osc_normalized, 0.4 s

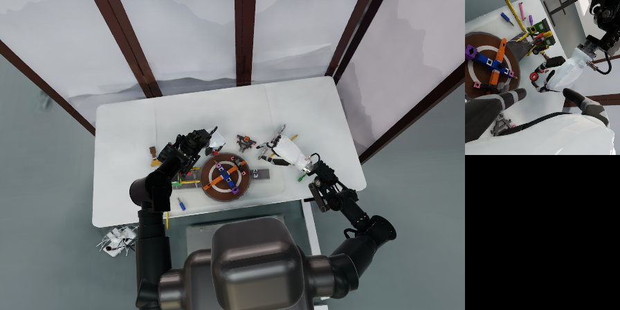R 415 -101 263, 9 89 -44, 46 36 81, 41, tips -32 126 186, -37 181 193, -34 130 137, -57 133 135, -75 133 133. L 492 72 114, -33 8 -94, 54 -80 -26, 28, tips 48 128 182, 54 171 190, 48 129 136, 70 130 131, 89 132 128. Camera 40 19 1244, 36 -2 -93, -8 -100 -2

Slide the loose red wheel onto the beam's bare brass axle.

[0.000, 0.000, 0.000, 0.000, 0.000, 0.000, 0.00, 0.000, 0.000, 0.000, 0.000, 0.000, 0.000, 0.000, 0.000, 0.000, 0.000, 0.000, 0.000, 0.000, 0.000, 0.000, 0.051, 0.051, -0.118, 0.025, -0.068, -0.037, 1.00, 0.000, 0.000, 0.000, 0.000, 0.000, 0.000, 0.000, 0.000, 0.000, 0.000, 0.000, 0.000, 0.000, 0.000, 0.000]
